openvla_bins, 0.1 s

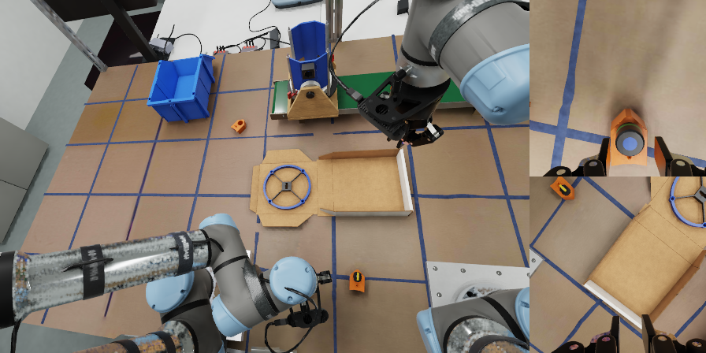R 273 -77 558, 22 41 89, -57 -68 46, 22. L 112 291 739, 21 40 89, -97 22 13, 42. Camera 859, -22 -41 -89

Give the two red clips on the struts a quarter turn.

128 128 128 128 128 128 64 127 126 124 128 128 128 121
